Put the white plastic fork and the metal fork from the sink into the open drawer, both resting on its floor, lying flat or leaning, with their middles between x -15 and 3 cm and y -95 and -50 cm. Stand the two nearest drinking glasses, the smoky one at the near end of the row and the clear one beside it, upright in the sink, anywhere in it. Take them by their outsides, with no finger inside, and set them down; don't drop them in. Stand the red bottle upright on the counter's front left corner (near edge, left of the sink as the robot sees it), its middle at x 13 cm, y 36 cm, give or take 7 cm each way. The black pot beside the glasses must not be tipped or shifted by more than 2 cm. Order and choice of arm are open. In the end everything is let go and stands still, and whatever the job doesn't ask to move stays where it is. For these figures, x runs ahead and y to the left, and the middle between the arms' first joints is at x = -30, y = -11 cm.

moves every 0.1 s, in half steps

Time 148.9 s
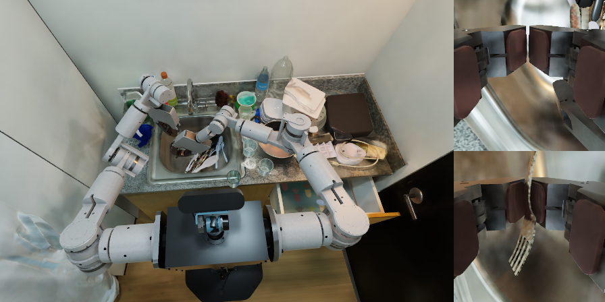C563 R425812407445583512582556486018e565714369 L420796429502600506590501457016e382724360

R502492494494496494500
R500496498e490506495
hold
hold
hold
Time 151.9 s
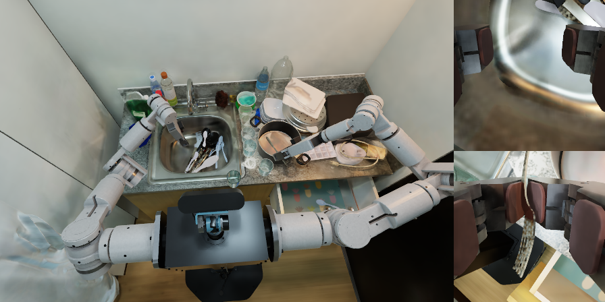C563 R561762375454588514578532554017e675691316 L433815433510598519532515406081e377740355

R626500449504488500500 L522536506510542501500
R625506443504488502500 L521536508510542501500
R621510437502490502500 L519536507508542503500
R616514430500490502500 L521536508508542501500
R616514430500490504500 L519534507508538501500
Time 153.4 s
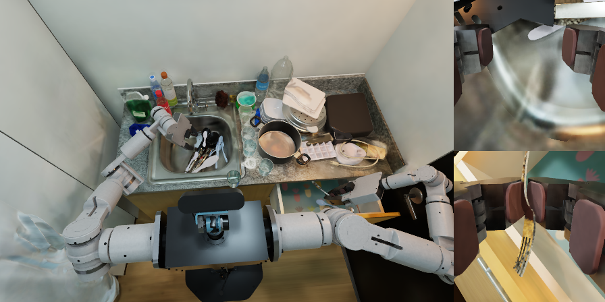C563 R627811338449586504560532573018e678712255 L443830436522595522468529410081e373747351

R498636500
R498632504496504500500e517486541
R500628506494506500500e523472566
R497622512494506502500
R504572502494504500500
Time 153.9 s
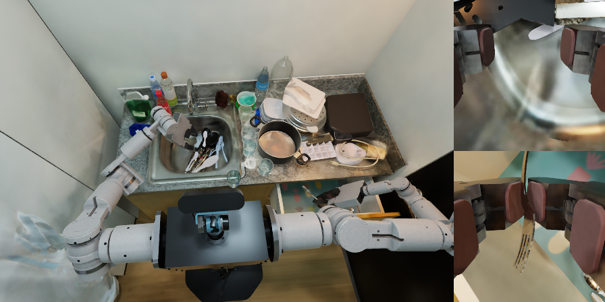C563 R626844342447585504562535570018e683702274 L443830436522595522468529410078e373747351

R516580495492506495500
R503612512494508500500e488462690
R506648494486510497500e484546653
R499646488488510499500e487594587
R496636496490512499500e488610549
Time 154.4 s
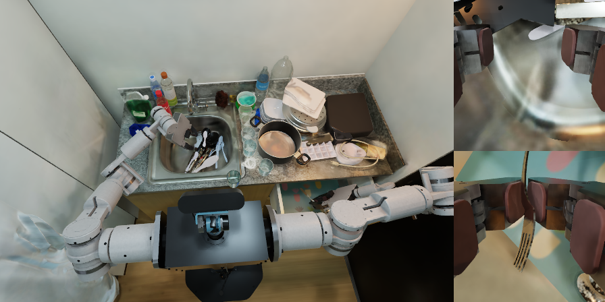C563 R627869347449586505568537564018e682702303 L443830436522595522468529410079e373747351

R499608492492510499500e490592527
R499572490494504502500
R498548500
R498540502
R498532500
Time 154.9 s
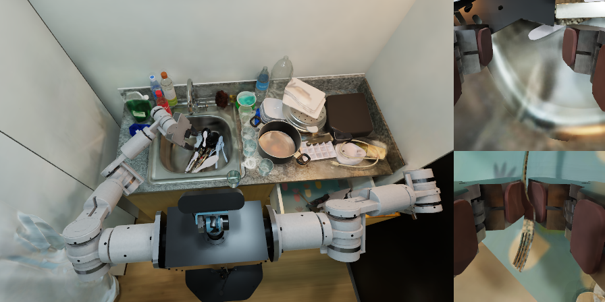C563 R628886347449586504570539560018e679718308 L443830436522595522468529410082e373747351

R498528500
R498516500 Le506508496
Re501504490 Le506508496
R500498500500500500506e503502486
R502498498500502498506
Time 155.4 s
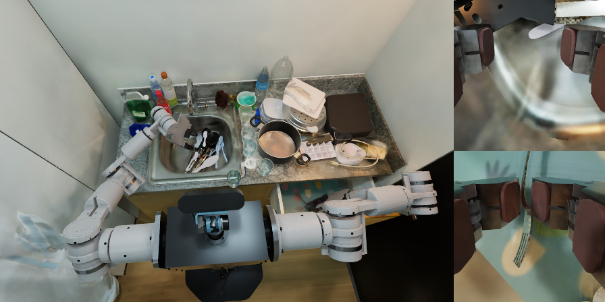C563 R628889347449586504570538560023e679722307 L443830437522595522467529410079e374748350

hold
hold
R500496502500500500511
R500492500500500500512
R502494500
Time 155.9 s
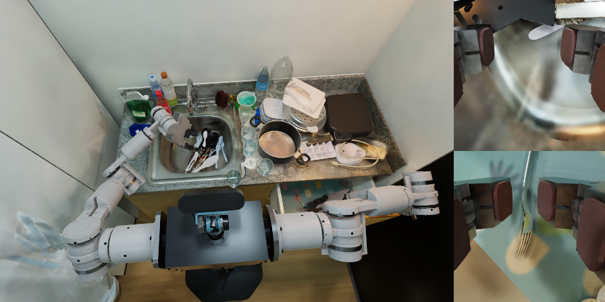C563 R628888347449586504570539560034e679721307 L443830437522595522468529410078e374748350

Re503502488
Re503504488
hold
hold
hold
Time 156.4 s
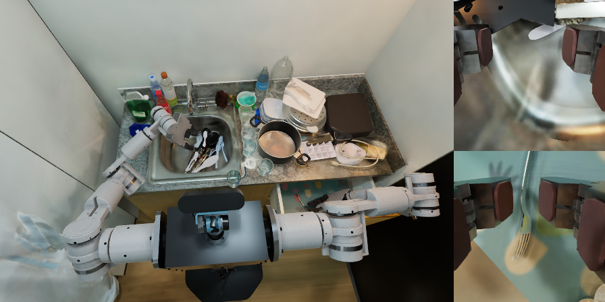C563 R628888347449586504570538560034e679722305 L443830437522595522468529410082e374748350

hold
hold
hold
hold
hold
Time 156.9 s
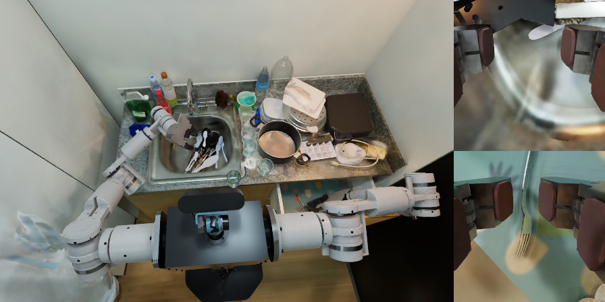C563 R628888347449586504570539560034e679721305 L443830437522595522468529410080e374748350

hold
hold
hold
R490502493 L500506500504500506460
R481504489 L502510502505500510460
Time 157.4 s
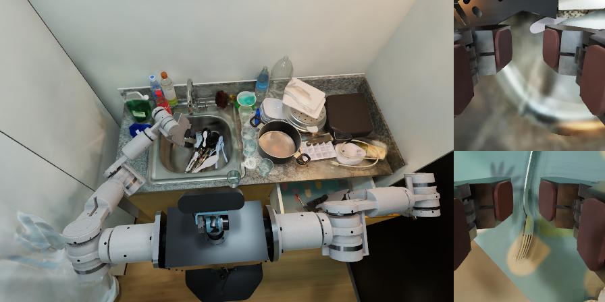C563 R626888347449586504570538560034e680721305 L442831437519595524467529410037e375749350

R477496486 L506516502507502517475
R477490484 L508518503510502521481
R487472489e508478479 L508520503509500519500e551524492
R494456496e510466477 L506520502507500517500e555528488
R504444500 L510522499505500508500
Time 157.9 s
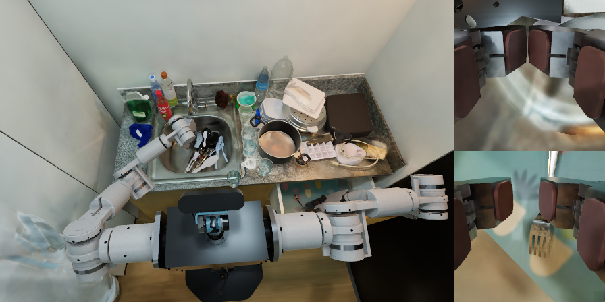C563 R622881344449586504570538560034e681714301 L444835438504595531462531413016e386753349

R506436500 L506522498502502504500
R508418503 L502522498
R508402501 L498520500e515522485
R510384499 L500510498e517522485
R510372499 L504504496
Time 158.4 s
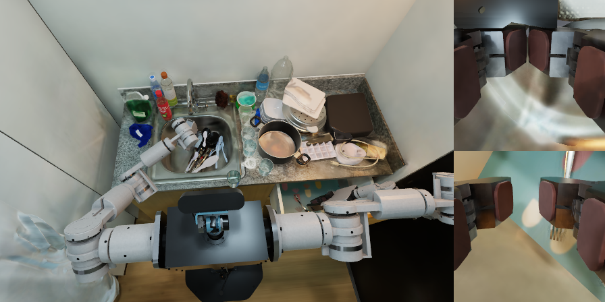C563 R623855342449586503570539560034e682694292 L444840438503595532461530413016e389756347

R512368501
R512368499
R514368499
R512368501e478442422
R512370501e478458418 Le509510493
